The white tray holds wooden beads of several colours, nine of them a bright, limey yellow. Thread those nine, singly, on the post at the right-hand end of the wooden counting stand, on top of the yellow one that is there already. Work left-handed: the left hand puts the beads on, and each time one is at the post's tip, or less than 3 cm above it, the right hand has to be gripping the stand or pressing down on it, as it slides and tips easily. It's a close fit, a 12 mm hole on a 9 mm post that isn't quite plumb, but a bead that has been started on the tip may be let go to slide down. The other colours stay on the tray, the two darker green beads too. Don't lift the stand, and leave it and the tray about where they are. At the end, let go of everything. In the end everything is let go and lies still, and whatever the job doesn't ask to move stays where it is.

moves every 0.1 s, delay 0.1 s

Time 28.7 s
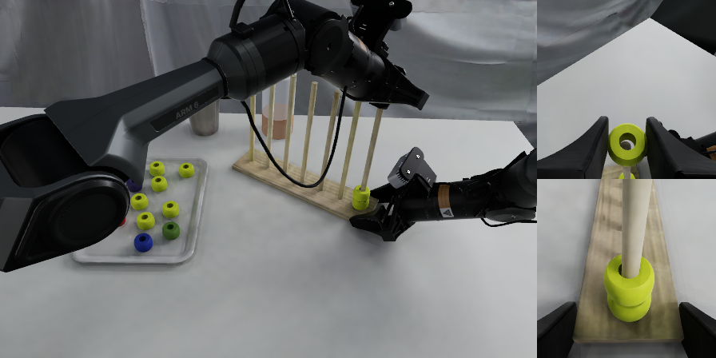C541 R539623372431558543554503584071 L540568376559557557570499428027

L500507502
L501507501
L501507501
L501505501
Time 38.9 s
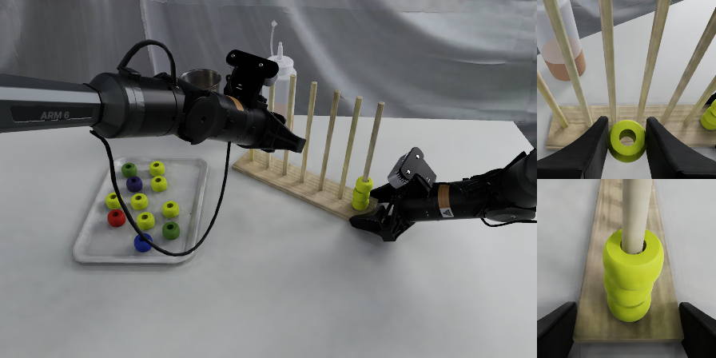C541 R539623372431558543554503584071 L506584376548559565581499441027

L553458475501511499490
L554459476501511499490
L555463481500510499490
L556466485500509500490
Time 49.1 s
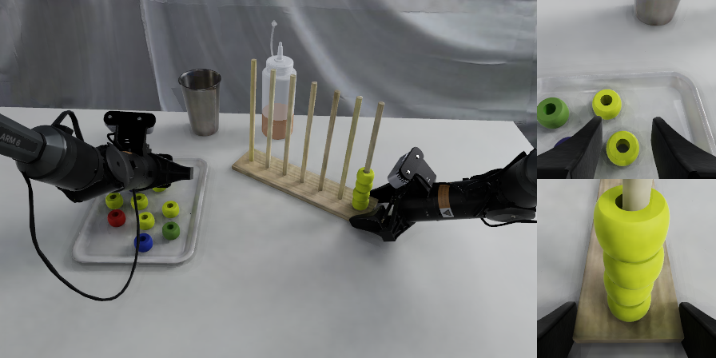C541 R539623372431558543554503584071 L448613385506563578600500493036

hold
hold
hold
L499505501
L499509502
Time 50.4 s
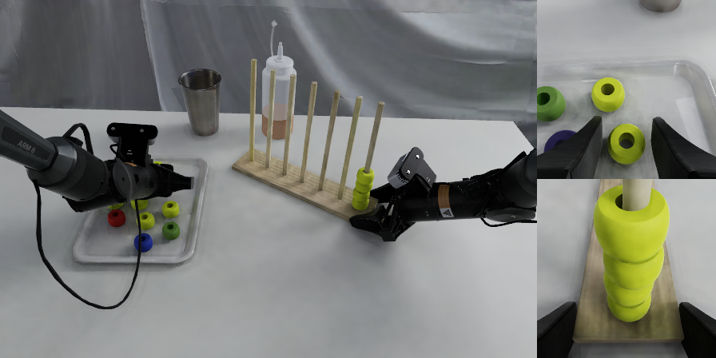C541 R539623372431558543554503584071 L447619385505563578600501493036

L500503500
hold
hold
hold
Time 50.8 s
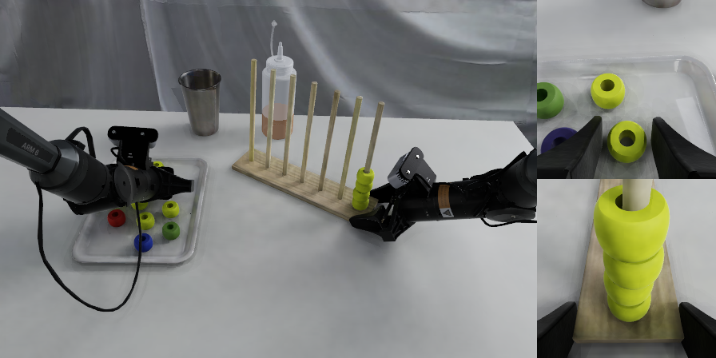C541 R539623372431558543554503584071 L447620385505563578600501493036

L500500501501501500475
L500500501500500500475
L500501500500500500484
L499501500500500500485
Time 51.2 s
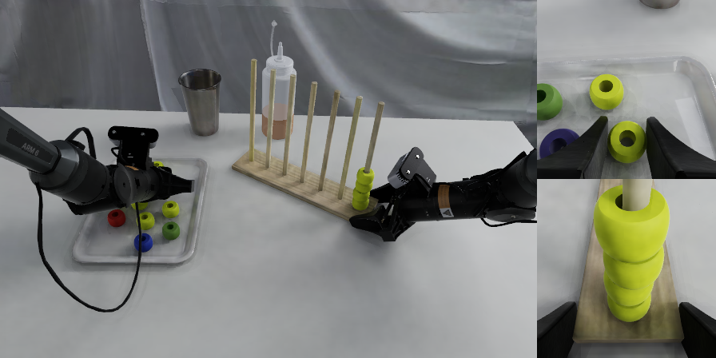C541 R539623372431558543554503584071 L448620385506562578600501492028

L500500500500500500485
L500480500
L500461500
L515462497501508500490
L532470495502515498490
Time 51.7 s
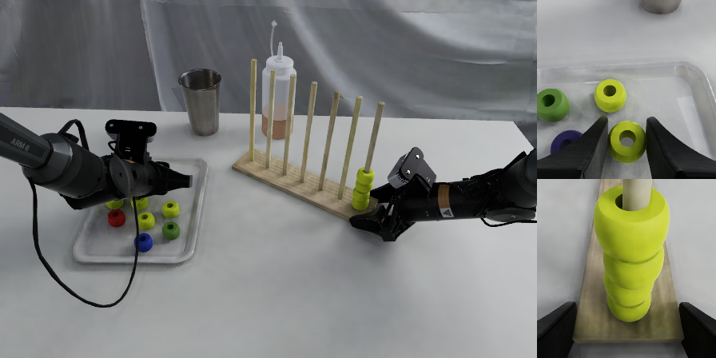C541 R539623372431558543554503584071 L448613385506563578600501491028

L532484495502514498490
L537488492501516499490
L541486490502518499490
L537485491502515499490
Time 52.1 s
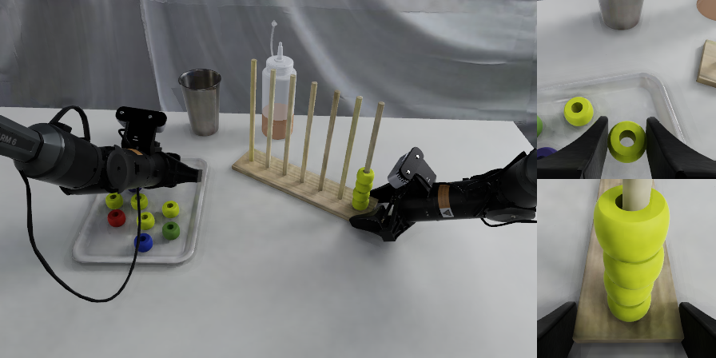C541 R539623372431558543554503584071 L457610383520561576597500475028

L544475490502514499490
L552465488501514499490
L560457486501514499490
L563454485502514499490
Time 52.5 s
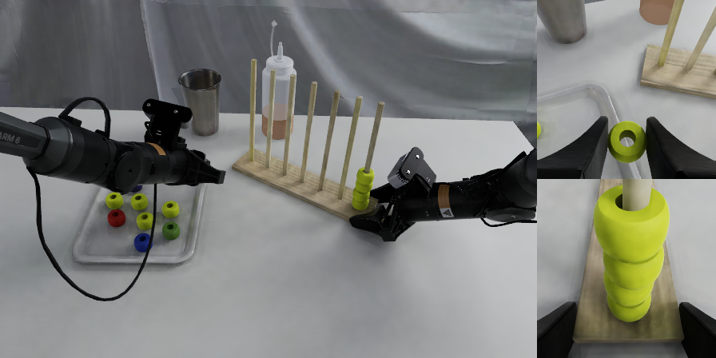C541 R539623372431558543554503584071 L473603379532561573592499460028

L562455483502513500490
L561456482501513500490
L561456482501512499490
L561455482501512499490
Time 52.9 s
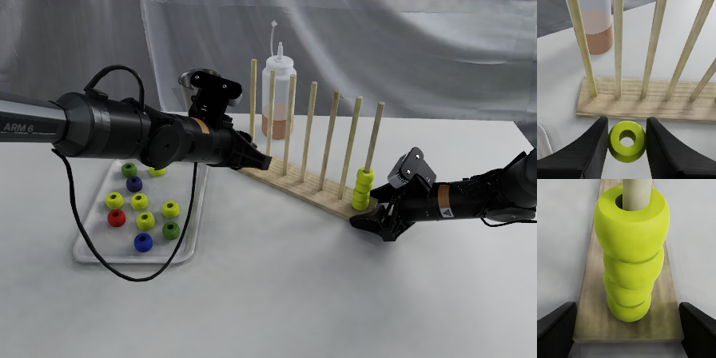C541 R539623372431558543554503584071 L491592375542559569585500448028

L560455482501512499490
L560457481501512499490
L560461482500511499490
L560464482500511500490
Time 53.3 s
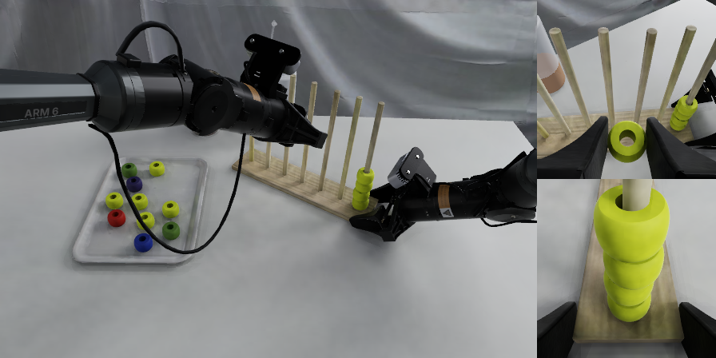C541 R539623372431558543554503584071 L513576370553556563577500436028

L560464487500510500490
L560463490500509500490
L544477500499506500490
L527490507
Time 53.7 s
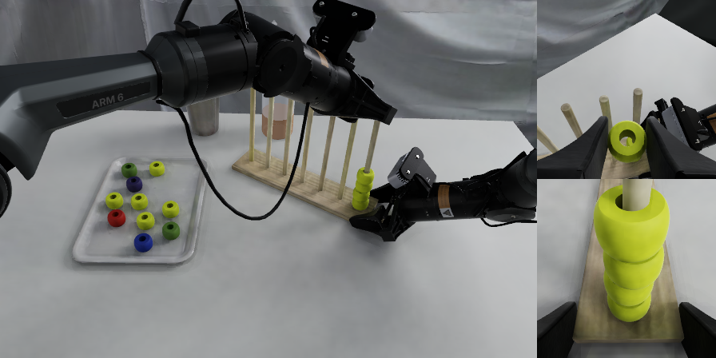C541 R539623372431558543554503584071 L531566368559555559571500429027

L515500510499501501490
L509503511
L507500510
L505497508500499500490
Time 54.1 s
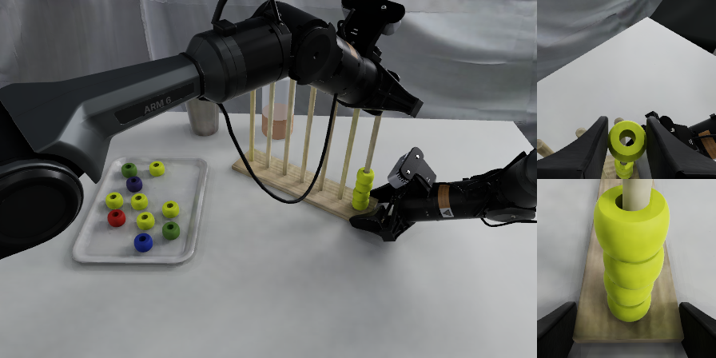C541 R539623372431558543554503584071 L538567372559556557569500428027

L504496507
L504496506
L503496506
L503496506
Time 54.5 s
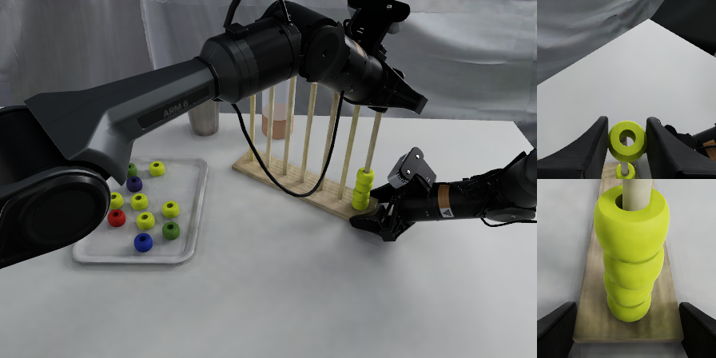C541 R539623372431558543554503584071 L540567374559556558570500428027

L501496504
L500496501
L499495499
L499495499
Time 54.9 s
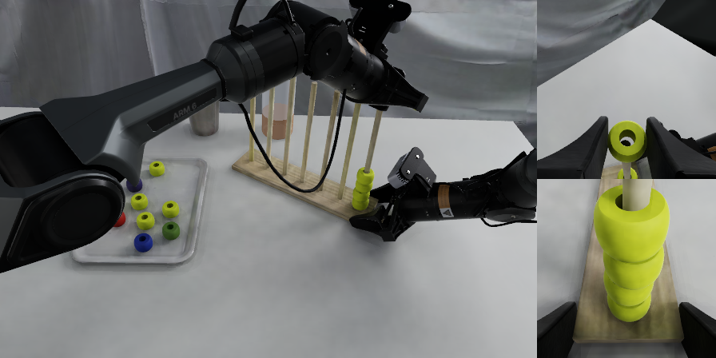C541 R539623372431558543554503584071 L540568376559556558570500429027

L499494499
L499494499
L499496499
L500497499
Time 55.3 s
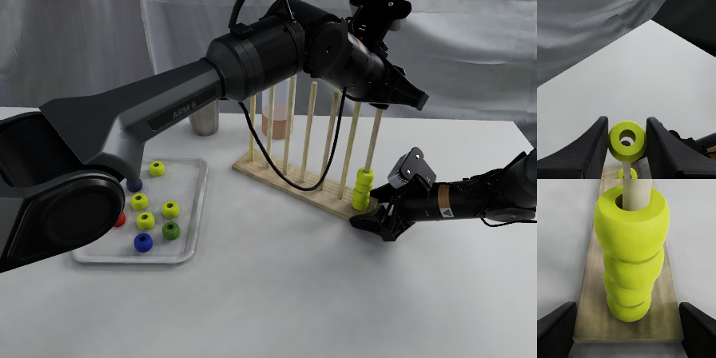C541 R539623372431558543554503584071 L540567376559556558570500429027

L500498499
L500498499
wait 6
L500500500
L500502501
L500506501
L500508501
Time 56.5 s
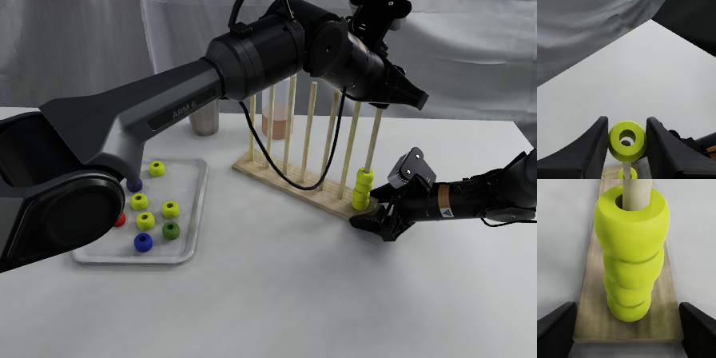C541 R539623372431558543554503584071 L540567376559557558570500429027

L501510501
L501509501
L501508501
L501506501
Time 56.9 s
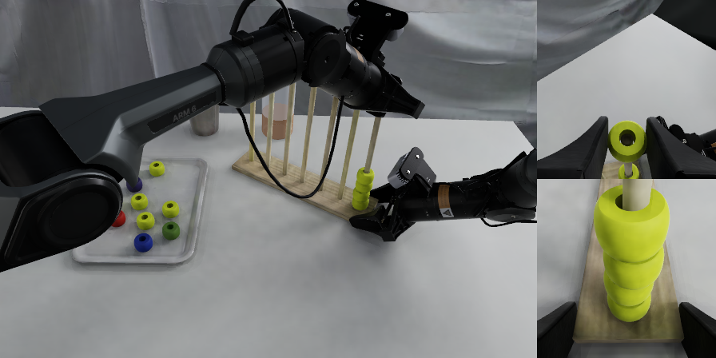C541 R539623372431558543554503584071 L540571376558557557570500429027

L501504501
L501502501
hold
hold
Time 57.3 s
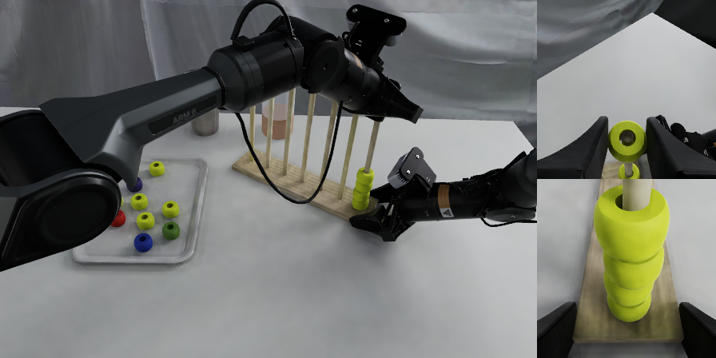C541 R539623372431558543554503584071 L540572376559557557570500429027

hold
L501500500500500499514
L501500500500500499505
hold
hold
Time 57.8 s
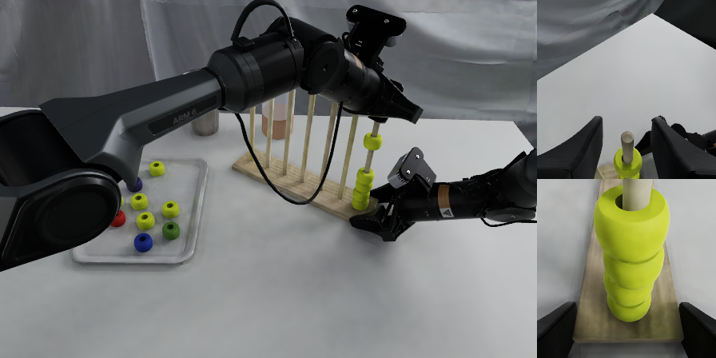C541 R539623372431558543554503584071 L540572376559557558570500429034

hold
hold
hold
L496493496
L491486492
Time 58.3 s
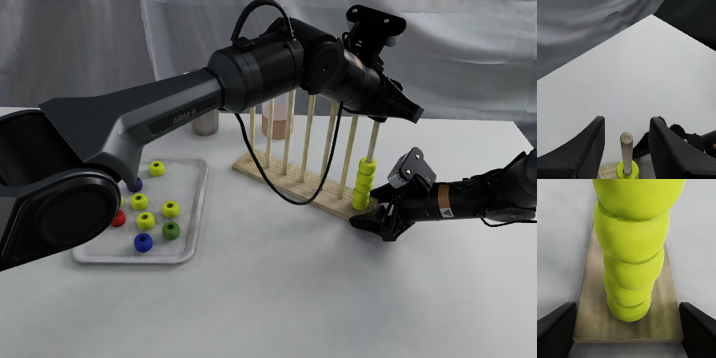C541 R539623372431558543554503584071 L540572376559557558570499429033

L478475479500500500505
L467467468500500501505
L460463462
L458461461
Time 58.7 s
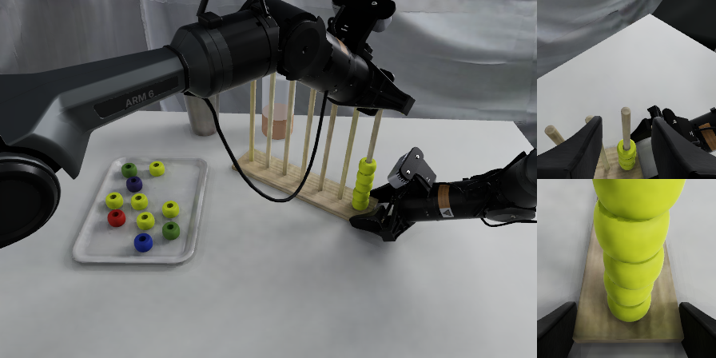C541 R539623372431558543554503584071 L531561367559557557570499429036

L472475474
L486490487
L495503497
L498509500
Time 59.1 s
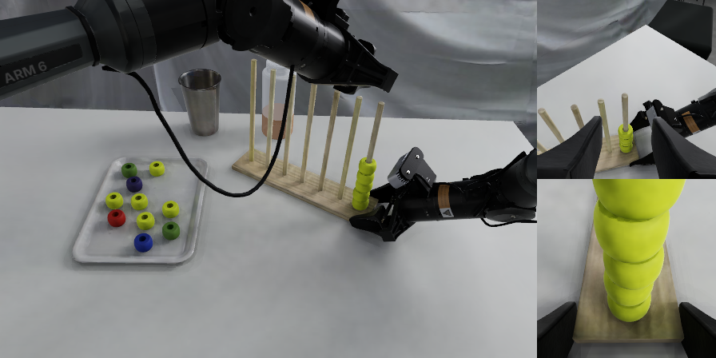C541 R539623372431558543554503584071 L524552360560554558570499429036

L498508500
L499506501
L499506501
L499505501
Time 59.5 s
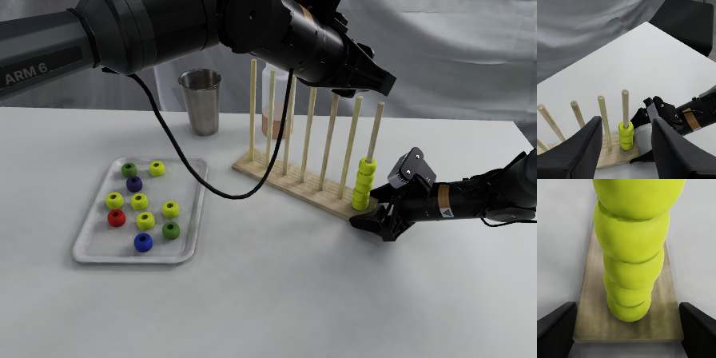C541 R539623372431558543554503584071 L524553360560556558570499429036

L500503501
L500503501
L500502501
hold
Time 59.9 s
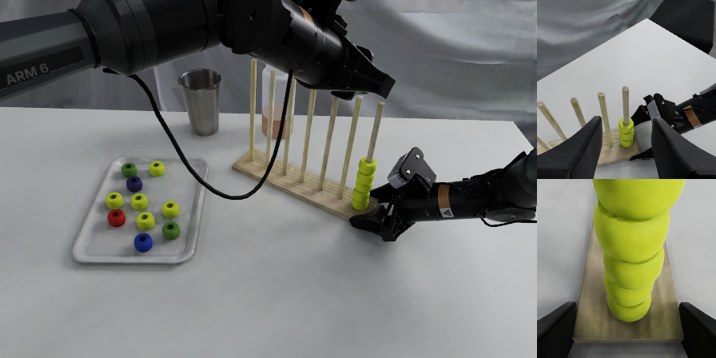C541 R539623372431558543554503584071 L524554360559556558570499429036

hold
hold
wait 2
L496503506501498500500
L484515523501494500500
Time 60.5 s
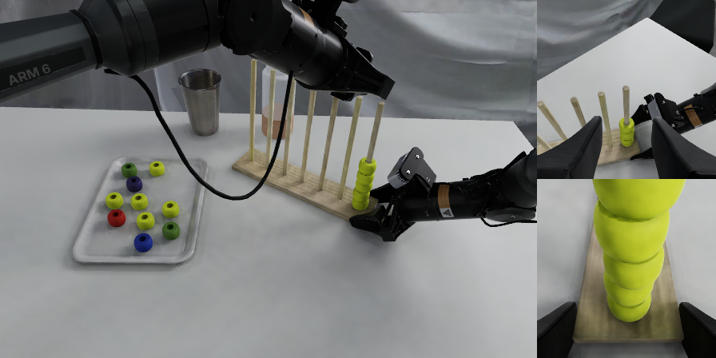C541 R539623372431558543554503584071 L523554360559557558570499429036

L465532545501488501500
L443549565501482502500
L422564575501478503500
L405573573501477502500
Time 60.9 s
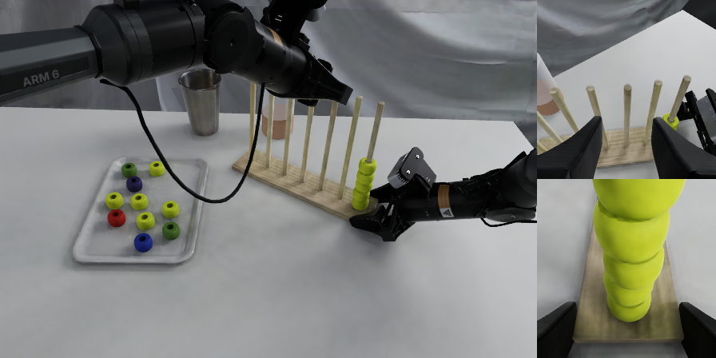C541 R539623372431558543554503584071 L507569378546559567581503442036

L394578563501477502500
L390577548500479500500
L395573530499482498500
L406566514498486497500
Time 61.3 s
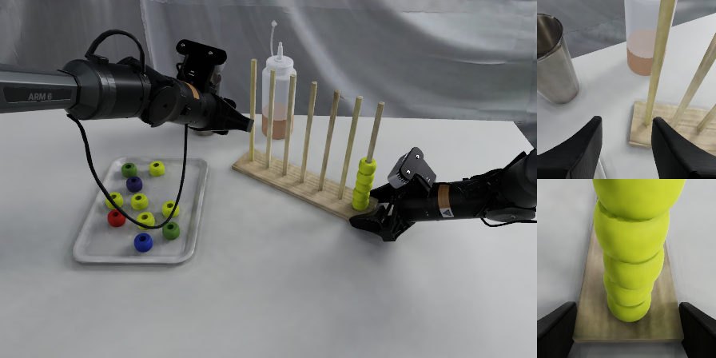C541 R539623372431558543554503584071 L473593395526561575592506462036

L423555502498489495500
L443541495498492495500
L466525494500496495500
L486510497501498496500
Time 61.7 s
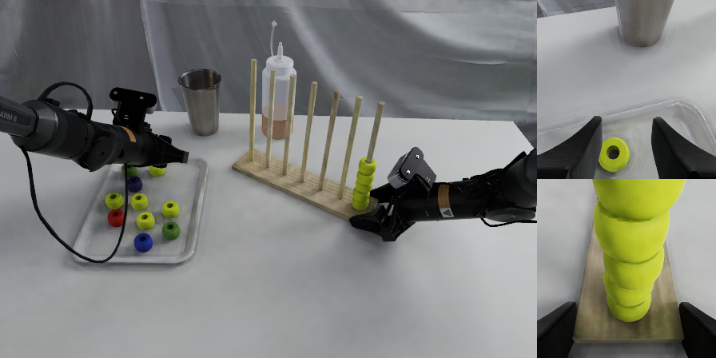C541 R539623372431558543554503584071 L444613395517564575597502477036

L499501499502500497500
L504498500
L504498500
L504499499
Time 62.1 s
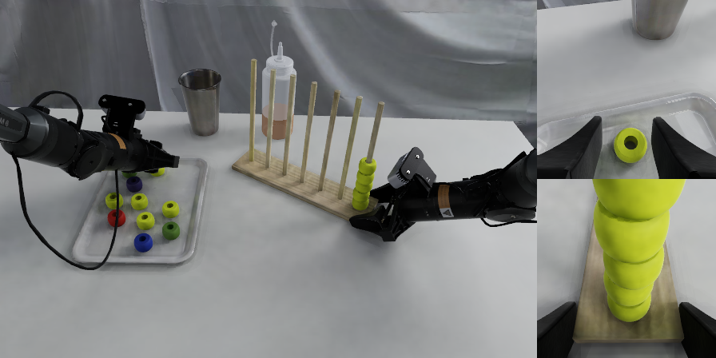C541 R539623372431558543554503584071 L444613395518563576597501477036

L504499499
L503499499
L502499500
hold
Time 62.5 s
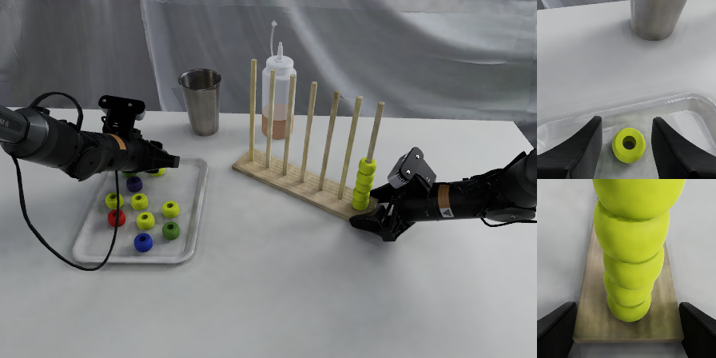C541 R539623372431558543554503584071 L444613395518563576597500477036

hold
L502504501
L502509503
L502508503
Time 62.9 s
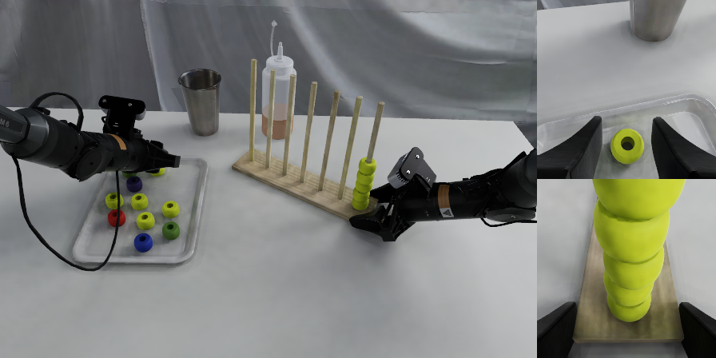C541 R539623372431558543554503584071 L444614395519562576597499477036

L501509502
L501508502
L500508503
L500508502
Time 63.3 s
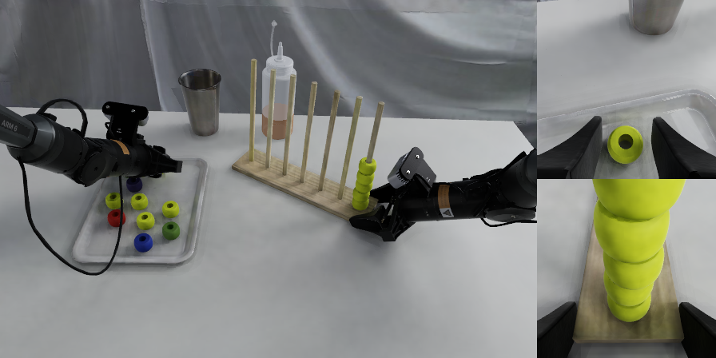C541 R539623372431558543554503584071 L445617396519563576597499477036

L500509502
L500509501
L500507501
L500504501
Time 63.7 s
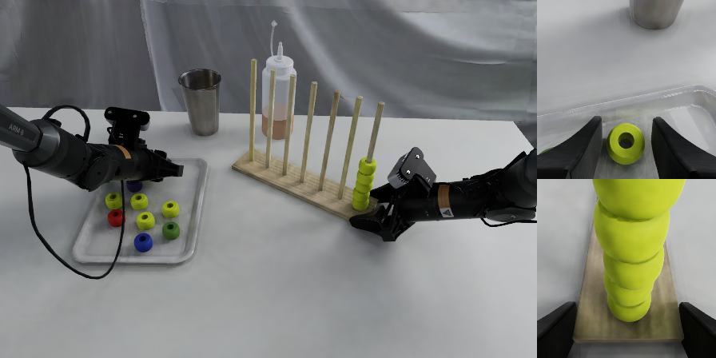C541 R539623372431558543554503584071 L445620396519562576597499477037

L500503500
L499502500
hold
hold
hold
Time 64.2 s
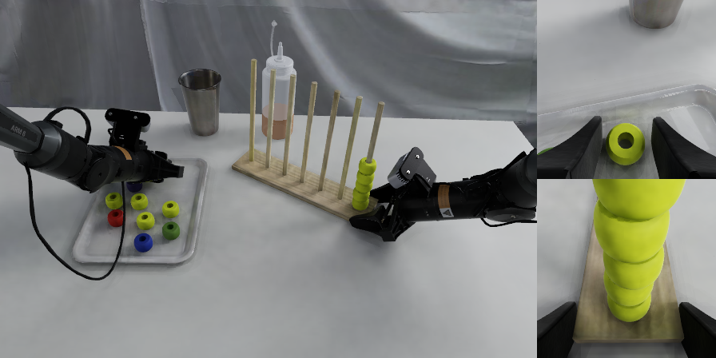C541 R539623372431558543554503584071 L445620396519562576597499477037

hold
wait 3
L500502500
L500503500
L500502500
